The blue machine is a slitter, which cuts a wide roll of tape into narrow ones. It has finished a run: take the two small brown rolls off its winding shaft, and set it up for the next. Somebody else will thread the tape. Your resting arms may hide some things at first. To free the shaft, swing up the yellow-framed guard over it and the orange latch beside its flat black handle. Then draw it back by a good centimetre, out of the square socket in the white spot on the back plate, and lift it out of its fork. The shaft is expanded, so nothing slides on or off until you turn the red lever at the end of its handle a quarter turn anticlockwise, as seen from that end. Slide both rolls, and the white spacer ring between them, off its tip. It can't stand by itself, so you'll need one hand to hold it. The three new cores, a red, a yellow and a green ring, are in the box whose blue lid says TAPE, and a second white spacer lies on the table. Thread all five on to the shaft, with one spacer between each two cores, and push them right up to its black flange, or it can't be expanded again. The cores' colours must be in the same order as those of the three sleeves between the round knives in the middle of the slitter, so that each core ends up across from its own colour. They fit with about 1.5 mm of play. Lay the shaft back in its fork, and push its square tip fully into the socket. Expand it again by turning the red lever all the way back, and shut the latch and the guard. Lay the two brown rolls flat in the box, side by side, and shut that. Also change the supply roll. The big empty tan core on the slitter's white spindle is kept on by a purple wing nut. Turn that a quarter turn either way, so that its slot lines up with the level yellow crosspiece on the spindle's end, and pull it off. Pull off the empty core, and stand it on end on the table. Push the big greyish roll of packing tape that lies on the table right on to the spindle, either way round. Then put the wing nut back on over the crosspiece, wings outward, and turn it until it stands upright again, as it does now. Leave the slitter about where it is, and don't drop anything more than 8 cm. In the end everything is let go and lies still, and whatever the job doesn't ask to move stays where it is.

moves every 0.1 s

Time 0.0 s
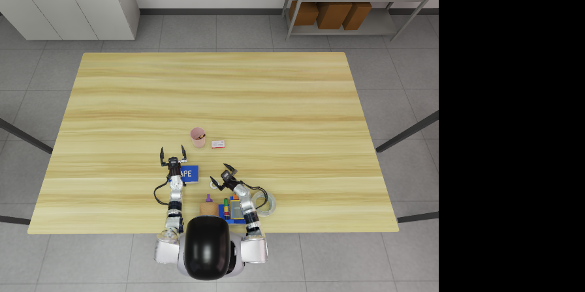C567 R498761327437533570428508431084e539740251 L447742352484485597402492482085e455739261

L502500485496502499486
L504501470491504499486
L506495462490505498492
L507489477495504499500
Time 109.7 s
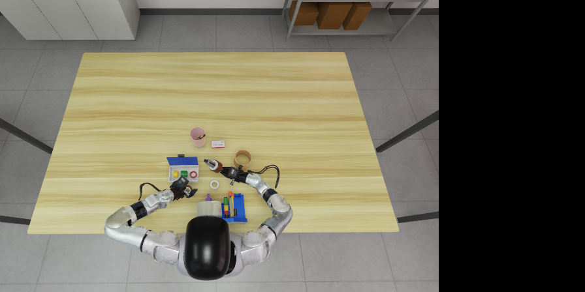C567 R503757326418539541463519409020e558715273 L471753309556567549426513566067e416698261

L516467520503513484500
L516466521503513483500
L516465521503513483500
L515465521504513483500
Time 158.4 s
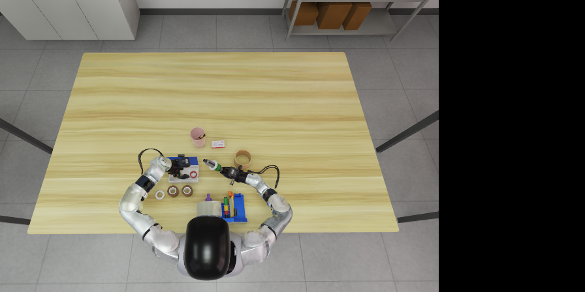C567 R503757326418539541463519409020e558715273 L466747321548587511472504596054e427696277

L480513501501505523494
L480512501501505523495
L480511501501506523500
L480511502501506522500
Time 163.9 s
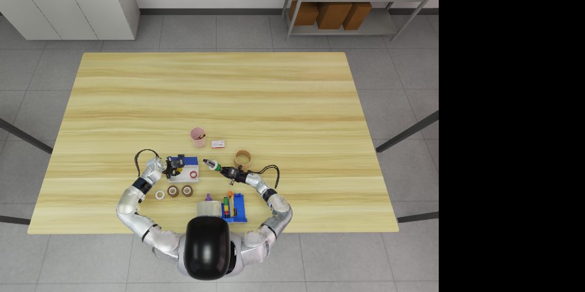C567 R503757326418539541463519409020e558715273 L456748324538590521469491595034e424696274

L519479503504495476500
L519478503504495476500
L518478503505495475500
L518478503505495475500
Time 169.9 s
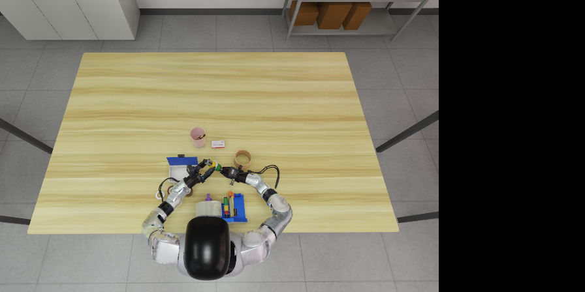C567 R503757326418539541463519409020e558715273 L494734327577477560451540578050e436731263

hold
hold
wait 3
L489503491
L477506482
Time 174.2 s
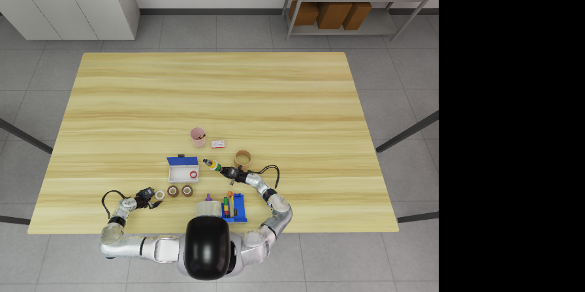C567 R503757326418539541463519409020e558715273 L430767299551576541437501578065e413701247

L493504501
L493501500
L493500499
L494500499
L494500499
L493500499
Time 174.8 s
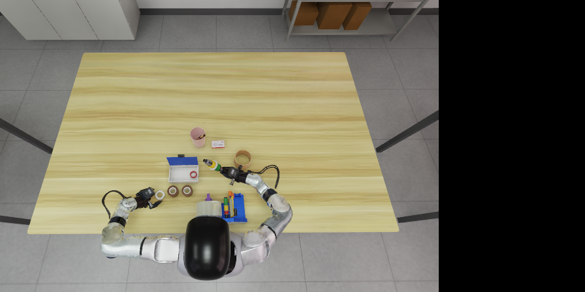C567 R503757326418539541463519409020e558715273 L429768299550576541437500578065e414702247

L494500499
L496500499
hold
hold
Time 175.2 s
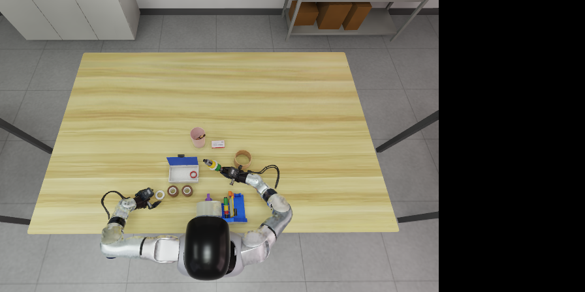C567 R503757326418539541463519409020e558715273 L428768298549577541436500577065e414702247

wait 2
L502504502
L504509504
L505513505
L505514504
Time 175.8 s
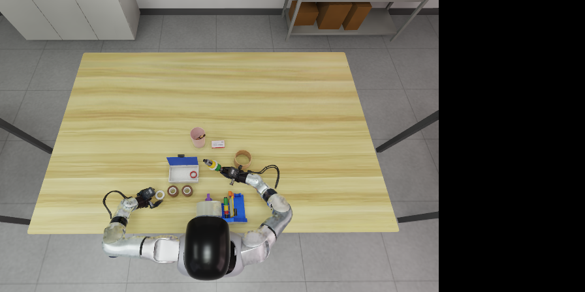C567 R503757326418539541463519409020e558715273 L430771300550576542436500577065e414705248

L505514504
L505514504
L503510503499500500494
L501505501499500501494
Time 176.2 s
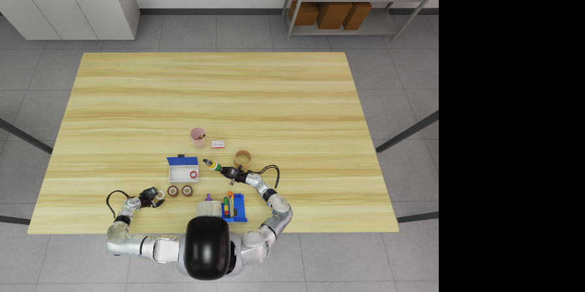C567 R503757326418539541463519409020e558715273 L431775301550576542436500577062e415708249

L501501500500500500488
L501501500500500500488
L501501500500500500488
L502501499499500500488
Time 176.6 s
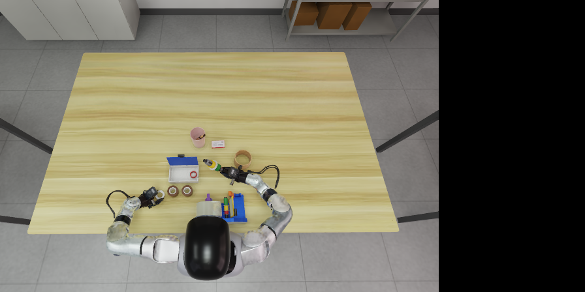C567 R503757326418539541463519409020e558715273 L431775301549576542436499577046e415708249

L502501500499501500488
L501501500499500500488
L501501499500500500494
L500501499500500500494
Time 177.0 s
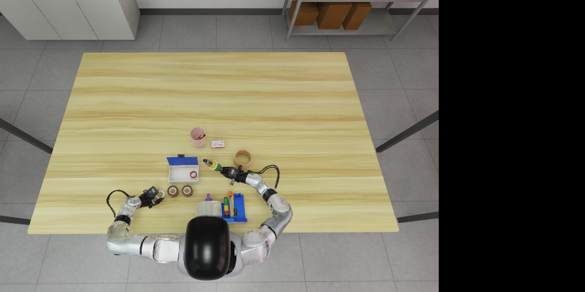C567 R503757326418539541463519409020e558715273 L431775301549576542436499577045e415707249

L501482499500500500494
L502462499499500500504
L520450508500501493500
L538449518501503486500
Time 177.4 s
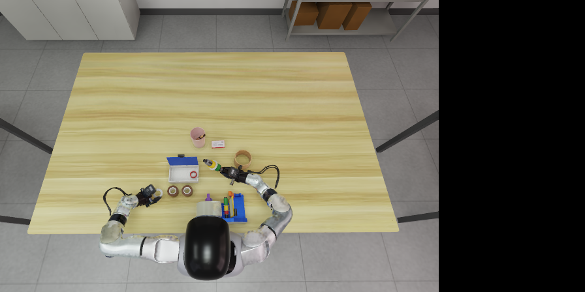C567 R503757326418539541463519409020e558715273 L433764302550577540437501577045e413699248

L547452524501504482500
L547453525501504482500
L547454526500504482500
L548455525500504482500
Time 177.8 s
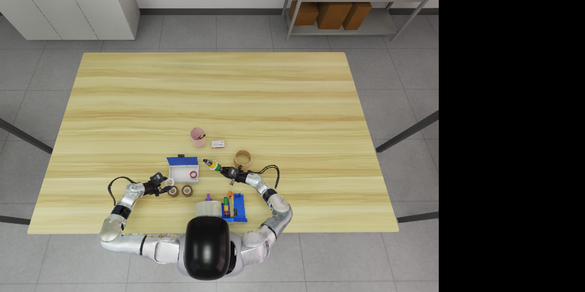C567 R503757326418539541463519409020e558715273 L449748311567565537442513581045e414698253

L547455524500504482500
L546454523499504482500
L546453524500504482500
L544453525500504482500
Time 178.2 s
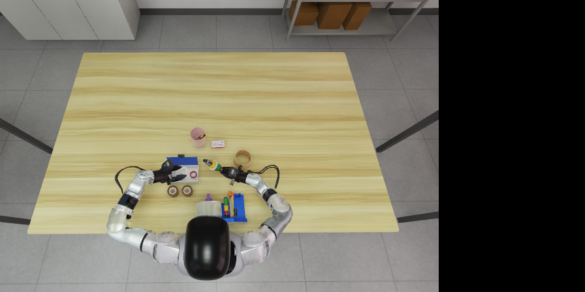C567 R503757326418539541463519409020e558715273 L466733319581550532451525584045e417701261

L544453525500503482500
L543453525500503482500
L532470517500502487500
L519486510501501492500
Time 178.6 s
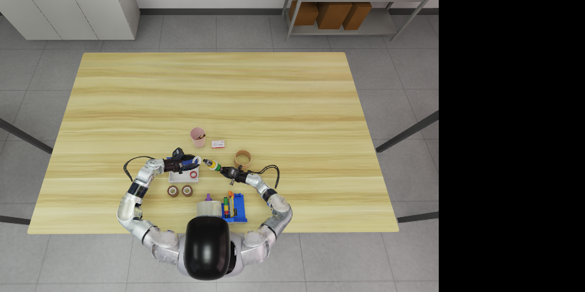C567 R503757326418539541463519409020e558715273 L479723326589536528459534585045e423703271

L512494505501500496500
L511494503502500497500
L511495503502500497500
L511494502503501497500
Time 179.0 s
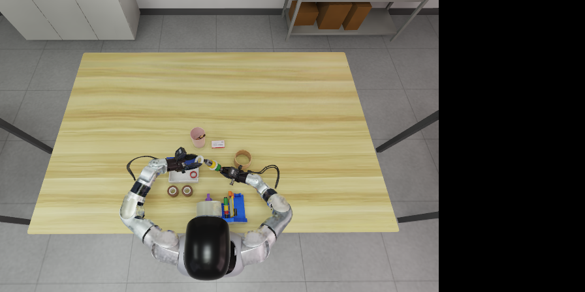C567 R503757326418539541463519409020e558715273 L482724327589535529459535584045e424705272

L512494502503502496500
L510494502503501497500
L507494502502500498500
L504493502
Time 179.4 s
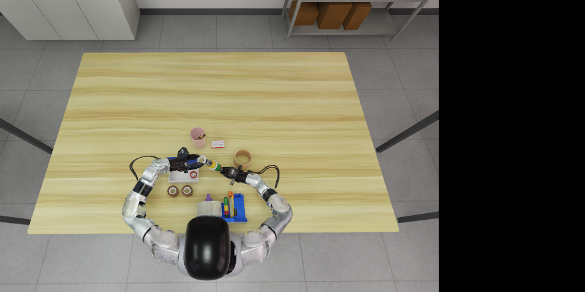C567 R503757326418539541463519409020e558715273 L484725327590534529459536584045e425706273

L504492500502501498500
L505492500502502498500
L505492500502502498500
L504492501503501498500
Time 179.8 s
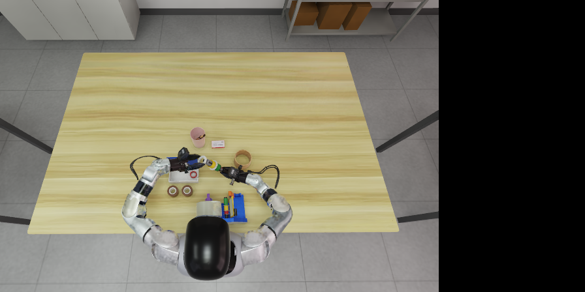C567 R503757326418539541463519409020e558715273 L484725327590534528460536584045e425706273

L502492501503500498500
L502493501
L501495500
L501498500
